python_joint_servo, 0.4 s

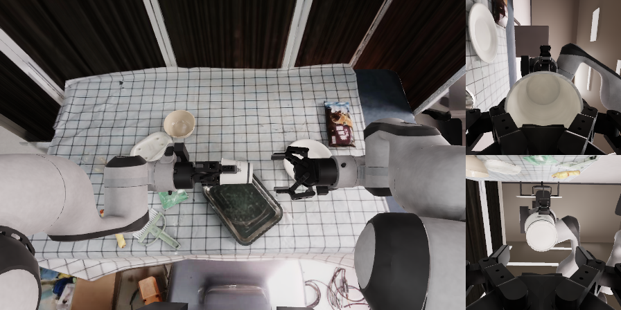R joints 10 25 -27 -131 79 73 -21, 449 -119 210, -4 100 0, -100 -4 1, 85. L joints 14 18 -14 -140 -90 95 22, 443 -5 208, 4 -100 0, 0 0 100, 68. Camera 214 -24 861, 40 3 -92, 3 -100 -2
right.servo_j([0.175, 0.432, -0.471, -2.286, 1.375, 1.265, -0.375])
right.gripper.move(0.085)
left.servo_j([0.244, 0.315, -0.253, -2.439, -1.577, 1.661, 0.385])
left.gripper.move(0.068)

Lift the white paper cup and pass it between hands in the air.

left.servo_j([0.252, 0.304, -0.257, -2.444, -1.577, 1.660, 0.383])
